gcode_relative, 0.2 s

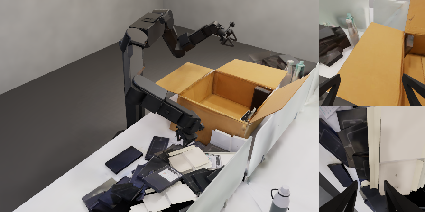R 481 -437 179, -27 -1 -96, 80 -56 -22, 44. L 543 443 387, 85 0 -53, -1 -100 -1, 99. Base. Camera 840 -1621 1249, -31 76 -56, 93 38 0

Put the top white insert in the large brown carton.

T1 G91 G1 X0.3 Y-7.7 Z-12.8 A-0.9 B-0.3 C0.0 S38.2
